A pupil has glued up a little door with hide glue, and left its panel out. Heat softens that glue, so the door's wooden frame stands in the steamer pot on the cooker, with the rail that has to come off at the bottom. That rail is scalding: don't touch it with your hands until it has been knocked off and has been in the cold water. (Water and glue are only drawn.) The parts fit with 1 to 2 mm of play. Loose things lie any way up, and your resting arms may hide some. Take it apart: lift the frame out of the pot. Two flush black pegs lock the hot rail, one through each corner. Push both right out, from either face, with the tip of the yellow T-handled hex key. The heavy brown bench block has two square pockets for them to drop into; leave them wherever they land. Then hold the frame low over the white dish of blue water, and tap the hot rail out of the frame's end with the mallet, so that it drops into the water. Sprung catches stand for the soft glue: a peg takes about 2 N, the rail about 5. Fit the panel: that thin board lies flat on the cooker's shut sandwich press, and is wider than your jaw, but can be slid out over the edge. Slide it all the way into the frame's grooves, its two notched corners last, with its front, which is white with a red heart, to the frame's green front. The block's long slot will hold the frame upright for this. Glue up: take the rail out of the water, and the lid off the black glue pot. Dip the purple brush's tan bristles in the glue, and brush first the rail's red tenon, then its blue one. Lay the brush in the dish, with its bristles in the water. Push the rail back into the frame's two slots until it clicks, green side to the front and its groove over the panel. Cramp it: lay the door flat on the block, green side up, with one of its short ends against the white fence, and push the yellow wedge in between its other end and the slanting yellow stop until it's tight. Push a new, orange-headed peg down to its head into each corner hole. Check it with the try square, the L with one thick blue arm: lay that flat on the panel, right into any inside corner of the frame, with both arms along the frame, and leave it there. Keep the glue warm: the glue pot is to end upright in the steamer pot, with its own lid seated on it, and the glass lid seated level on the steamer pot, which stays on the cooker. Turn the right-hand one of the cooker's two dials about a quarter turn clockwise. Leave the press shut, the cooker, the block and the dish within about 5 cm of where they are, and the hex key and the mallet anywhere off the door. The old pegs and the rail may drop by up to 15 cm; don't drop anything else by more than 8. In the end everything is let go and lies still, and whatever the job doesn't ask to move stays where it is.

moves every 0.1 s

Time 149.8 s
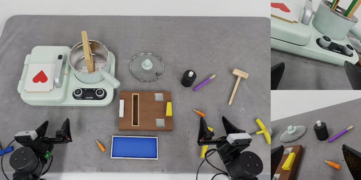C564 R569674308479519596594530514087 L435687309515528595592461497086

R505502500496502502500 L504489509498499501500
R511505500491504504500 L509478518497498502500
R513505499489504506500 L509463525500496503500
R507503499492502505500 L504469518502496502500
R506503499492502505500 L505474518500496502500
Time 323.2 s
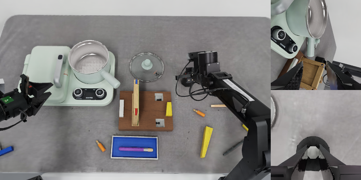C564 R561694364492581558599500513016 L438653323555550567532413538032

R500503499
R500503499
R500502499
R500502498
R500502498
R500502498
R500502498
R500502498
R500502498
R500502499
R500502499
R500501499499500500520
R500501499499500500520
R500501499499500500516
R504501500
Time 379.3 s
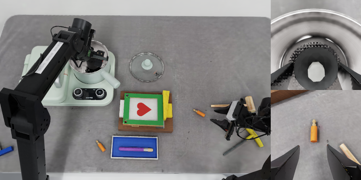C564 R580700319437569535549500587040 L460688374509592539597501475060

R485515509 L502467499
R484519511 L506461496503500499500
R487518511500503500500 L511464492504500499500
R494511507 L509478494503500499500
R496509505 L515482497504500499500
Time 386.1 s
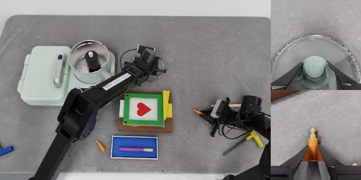C564 R572710324439570537551500586012 L519703383518566573597501476030

R500499500500500500488 L500500500500500500471
R500499500500500500488 L500500500500500500471
R500500500500500500488 L500500500500500500471
R496487500501498497490 L499485498
R493475501501497495490 L498470496
R487474503502494493490 L494460490
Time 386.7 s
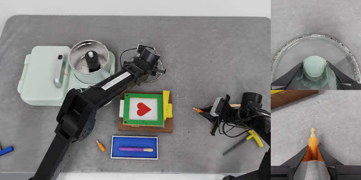C564 R570704324441572536548496588012 L517701381516569570597502475030

R484481502502493491490 L493451488503499498490
R486487501501494491490 L495456489504499497490
R488488502502495491490 L491464485502498498490
R487489503502494490490 L487468481
R484488504503493489490 L484463479502498499490
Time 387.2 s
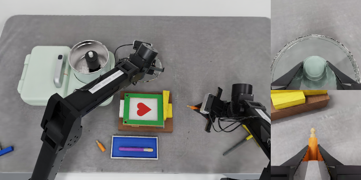C564 R562698325448579532536486592012 L513686372517569570597501475030

R490492503502496493490 L491469488504498498490
R491493502502496493490 L489470489504498499490
R488491503502495491490 L485469485503498499490
R484488505503493489490 L481462482503498499490
R490492504502496492490 L487467489504498498490
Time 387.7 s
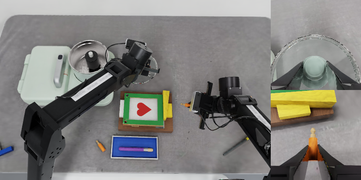C564 R556694326457585530524479595012 L507674365517569571597501475030

R490492503502496492490 L483471491503497498490
R487491503503494491490 L478472490502498499490
R483488505504493490490 L473466489503498499490
R491493504503496493490 L483472494504498498490
R490493504503495492490 L480479499503499498490
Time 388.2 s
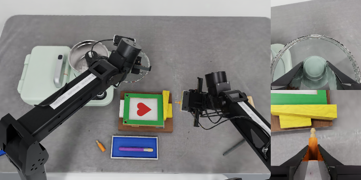C564 R550691327465589530512473595012 L498665360516568571597501477030

R487493504503493490490 L471482503
R483490505503492489490 L466478505503499499490
R485492504503493489490 L465480511504499499490
R485493504503493489490 L468488513503500499490
R484493504503492488490 L467492515503501498490
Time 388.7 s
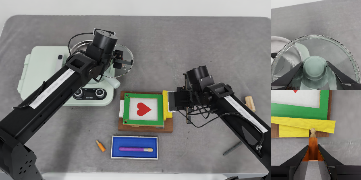C564 R542687329477593530495468595012 L482663364515569570598501479030

R490495503503495492490 L478490511504500498490
R490495503503495492490 L480489511505501498490
R487494505503494491490 L476492513505501498490
R483493505503492489490 L467494516505500498490
R491496503502495492490 L477492512505500499490
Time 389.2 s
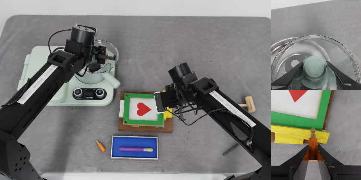C564 R535685330488594532481466592012 L468665370514569571598501480030

R489497503503494491490 L480493509505501499490
R484496505504492489490 L479497509505502498490
R483496505503492490490 L476498509505500498490
R482496505504491487490 L486493507505500499490
R479496506505490484490 L499489503504501499490
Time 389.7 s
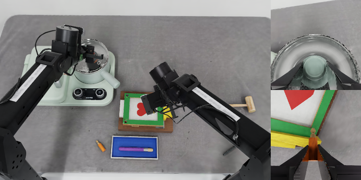C564 R527684331500593536463466587012 L459668372515569571598500479030

R474497506505488483490 L503488502504501499490
R476498506504488483490 L502488502504500499490
R476500506505488482490 L502488502504500499490
R476501506505488482490 L502488502504500499490
R476502506505488482490 L501489502504500499490
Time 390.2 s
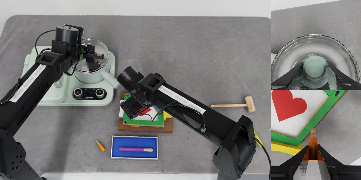C564 R514684334516588544439474575012 L459667372515568572598500479030

R477502506505488482490 L501492502503500499490
R477503506505487481490 L500496501
R477503506504488482490
R486502504503492488490
R489503503502493489490
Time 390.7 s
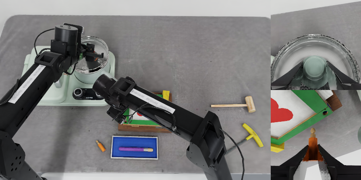C564 R504686336527580553422486561012 L459665373516566573598500479030

R488503505503493489490
R487505504503493489490
R492503502502495492490
R495503503501496494490
R495505503501497494490
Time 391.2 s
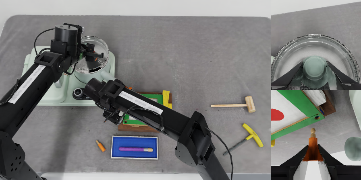C564 R499687338531575558416493554012 L459665373516566573598500479030

R495506502501497494490
R495506501501497495490
R495505502501497495490
R495506502502497495490
R497505501501498496490
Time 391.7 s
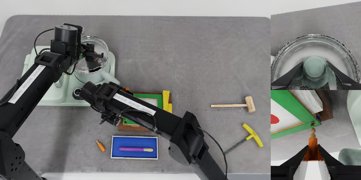C564 R496690338534572560414497551012 L459665373516566573598500479030

R498502501
hold
hold
R501501501
hold
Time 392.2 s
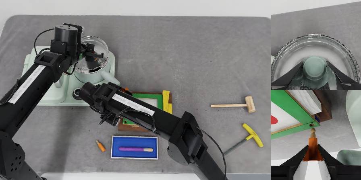C564 R496690338534572561414498551012 L459665373516566573598500479030

hold
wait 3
R500501500
R500502499501500499490
R500503499
R500504499501500498490
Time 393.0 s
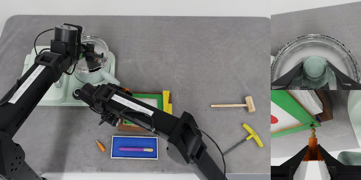C564 R496691338535571561413499550012 L459665373516566573598500479030

R500505499
R500504499
R500503499
R500504499
R500506499
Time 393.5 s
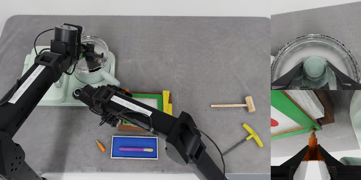C564 R496692338536570562413500550012 L459665373516566573598500479030

R499507499
R499508499
R500509499
R500507499
R500507498
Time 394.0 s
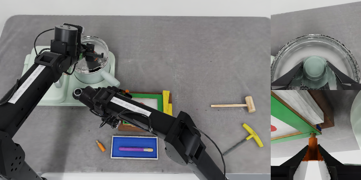C564 R496694338536569563413500550012 L459665373516566573598500479030

R500509498
R500509498
R500510497
R500511497
R500509497
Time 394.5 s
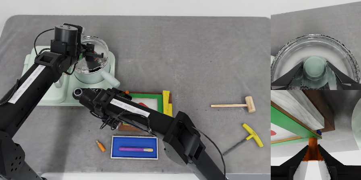C564 R496696338536568564413500550012 L459665373516566573598500479030

R500508498
R500508498498501502490
R500508498497501502490
R501508498497501502490
R501508498497501502490
R500507497497501502490
R500507497497501501490
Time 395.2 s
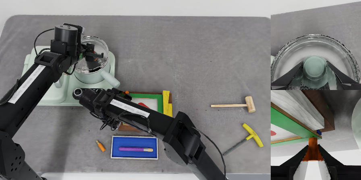C564 R496696338536568564413499550012 L459665373516566573598500479030

R500507498497501501490
R500507498497501501490
R500507498497500501514
R499507498497500501511
R499506498497500501508
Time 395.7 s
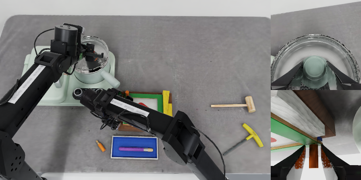C564 R496699338536570561414499551022 L459665373516566573598500479030

R500498500
R500497499
R500497499
R495492489500497499500 L501504500
R490487479498494500500 L501507500
R487488470496489500500 L501508501499501501490
R487489471495485501500 L501507501
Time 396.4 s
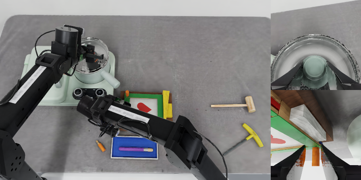C564 R493697329530574560410503542022 L459667372516566573598500479030

R489493474495483501500 L501508501
R488495474495481501500 L501509501
R487496473495480501500 L501509501
R486496473495479501500 L501509501
R486496474496479501500 L501507501
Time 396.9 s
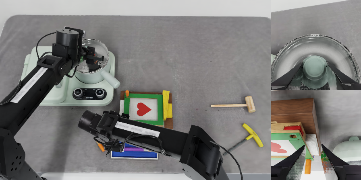C564 R490698314512582556401506513022 L459669373516566573598501479030

R487496474497479502500 L501506501
R487496474498478502500 L501505500
R486495475498478502500 L501505500
R486495475499478502500 L501505500
R487496475499479502500 L501505500
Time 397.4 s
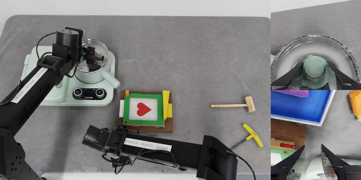C564 R485699301493586550402505478022 L459669373516566574598501479030

R487496475500479503500 L501505500
R488496476500478503500 L501505500
R491494487501486503500 L501504500
R491494489502488503500 L501504499
R492494488502488502500 L500504499
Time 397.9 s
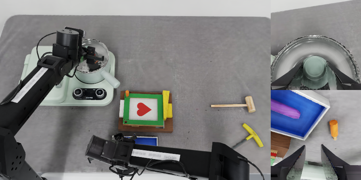C564 R482700291479588543411501454022 L459669373516566574598501479030

R491494485502487502500 L501504499
R494494493502492502500 L501504499
R495494495502493503500 L500503499
R496494495503493503500 L500503499
R495494494503493503500 L500503499
